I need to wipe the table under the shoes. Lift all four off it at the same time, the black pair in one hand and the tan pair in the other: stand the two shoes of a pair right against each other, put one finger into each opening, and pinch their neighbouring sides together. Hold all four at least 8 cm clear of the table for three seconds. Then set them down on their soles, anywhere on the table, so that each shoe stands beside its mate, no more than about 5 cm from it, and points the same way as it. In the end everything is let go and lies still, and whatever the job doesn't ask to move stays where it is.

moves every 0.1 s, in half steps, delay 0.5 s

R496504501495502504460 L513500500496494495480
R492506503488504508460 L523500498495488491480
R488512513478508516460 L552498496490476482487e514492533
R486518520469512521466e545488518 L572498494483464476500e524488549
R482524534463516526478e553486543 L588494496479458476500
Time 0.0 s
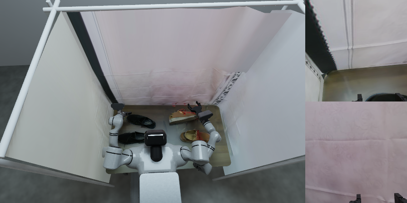C561 R576799410470527591595501531066e574789290 L439827403505581558600500492066e430787310

R491526546457522528495 L604494495477450470500
R467524539454526527500 L621492493477448470500
R448522527456528526500 L618494492475446473500e548458568
R436522504458530525500 L609490495477450478500
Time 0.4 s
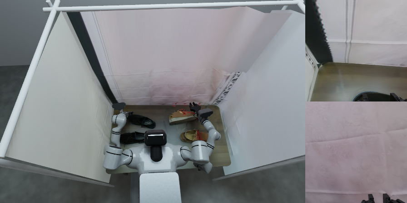C561 R573802412471538588595521523005e577788295 L448827402505585552598487512046e435786316

R431526484458534525500e474490571 L599490497476452481500
R432526477457538524500e474486569 L592492495479456484500
R446526479458540519500 L581490495483464489500
R451524492460542519500 L564492496488470491500
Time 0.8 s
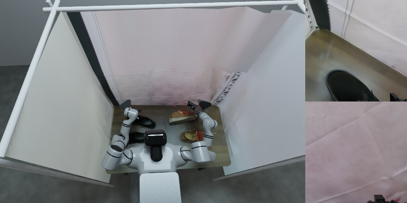C561 R568808419477560577588546490000e581786309 L470827400506593537578473556046e447780329

R448526504462544518500 L554492498491476493500
R453522510464544513500e468456577 L536496500492484494500e508470523
R452520509467542510500e476450570 L525496499495492498500e495476521
R468514511474538505500 L506496504
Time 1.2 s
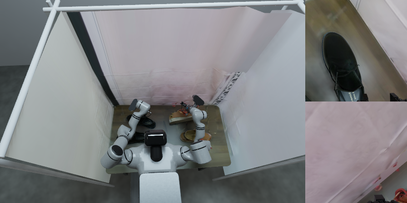C561 R556815415484579560568553449000e574783325 L487826398506597524550477583046e456770339

R472512510478534504500 L501496504
R477510506482526502500
R479506505485520501500e495462534 Le479492512
R487502507492516501500e511470524 Le475490513
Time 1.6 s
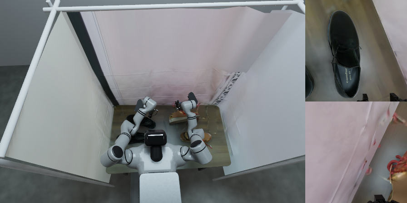C561 R545822415492592538535538414000e564775341 L496826398507598518537480591046e460764343

R494498508496508499500 L496500506
R498500505
R497498503 L503502497
hold
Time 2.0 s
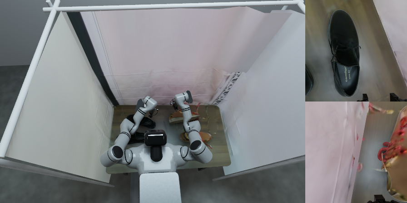C561 R540824416497596526516526405000e560768349 L496825398507598519537480591046e459763344

hold
hold
hold
hold
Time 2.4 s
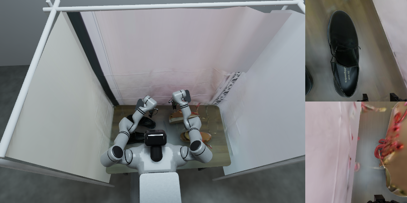C561 R540825416498597525514525404000e560765351 L496825398507598518537480591046e458762345

hold
R507508502
R512516504498500501500
R525538506494498500500
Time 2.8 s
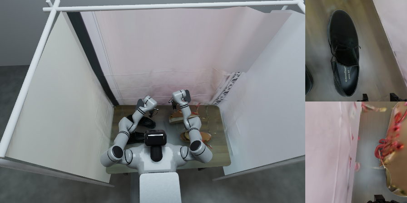C561 R540824416498597525514525404000e560765351 L496825398507598519537480591046e457762345

R536554511491496499500e526486508
R531566510493498498500e519488506
R522570515
R508564510
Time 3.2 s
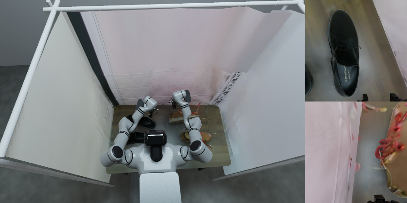C561 R541826417498597524514524404000e561765351 L496825398507598519537480591046e457761345

R498554505
R497534503498500501500
R497520499
R499510492496498499500
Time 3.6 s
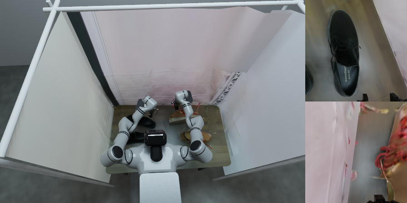C561 R547839419498598520516520403000e563764352 L496825398507598519537480591046e457761345

R502508480491498499500
R502496465487500498500
R506488451484500497500
R507480447482500498500
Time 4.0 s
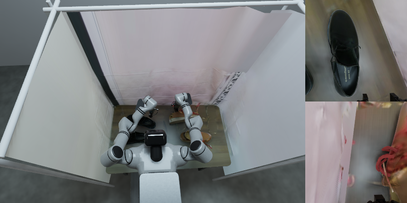C561 R548848419498598518516519403000e562764352 L496825398507598519537480591046e457761345

R510478445480500498500
R512480445487500498500
R512484445493500498500
R514496438
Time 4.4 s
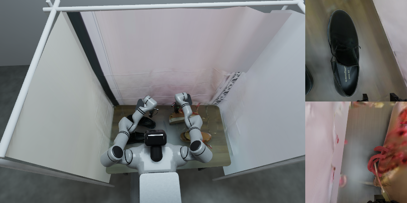C561 R548847413499599510516510402000e562763353 L496825398507598519537480591046e457761345

R513500436e533540461
R510492445e530528470
R508480457
R503462478
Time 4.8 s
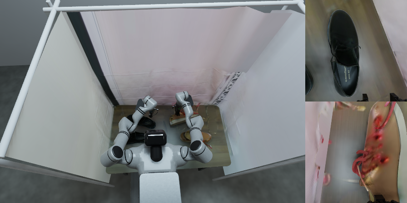C561 R550842402499600502516502401000e565765350 L496825398507598519537480591046e457761345

R495450487
R487446492
R481448488
R478454485
